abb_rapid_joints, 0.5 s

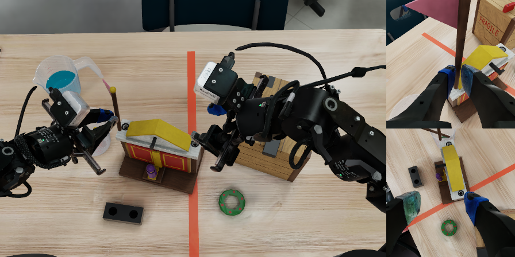R joints 46 47 -47 118 70 5 -64, 279 -15 292, 30 63 -72, 89 -46 -4, 47. L joints -26 -68 57 93 -51 -21 -8, 328 143 216, 61 -69 -39, -76 -65 -4, 7. Camera 1 2 865, 43 0 -90, 0 -100 0
T_ROB_R: MoveAbsJ [45.7,46.7,-47.2,118.2,69.7,4.7,-64.4], vmax, fine, tool0;
T_ROB_R: g_MoveTo 47.2;
T_ROB_L: MoveAbsJ [-26.1,-68.2,57.2,93.0,-50.8,-21.4,-8.0], vmax, fine, tool0;
T_ROB_L: g_MoveTo 6.8;

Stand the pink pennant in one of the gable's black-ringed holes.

T_ROB_R: MoveAbsJ [45.5,46.6,-47.0,118.2,69.6,4.8,-64.6], vmax, fine, tool0;
T_ROB_R: g_MoveTo 48.3;
T_ROB_L: MoveAbsJ [-27.1,-61.9,56.8,86.2,-50.7,-22.9,-10.8], vmax, fine, tool0;
T_ROB_L: g_MoveTo 0.0;
